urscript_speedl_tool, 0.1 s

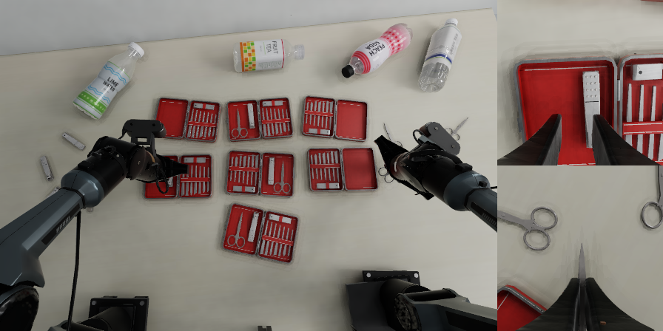R 350 659 159, 30 93 22, 59 0 -81, 5. L -217 659 151, 0 99 13, 100 1 -4, 23. Camera 702, -1 97 24, 100 1 0

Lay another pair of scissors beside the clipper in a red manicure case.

speedl(in_tool([-0.079, -0.077, -0.070, 0.13, -0.12, -0.17]), a=5) # right
rq_move(255) # right
speedl(in_tool([-0.016, -0.060, -0.023, -0.02, 0.01, 0.11]), a=5) # left
rq_move(183) # left
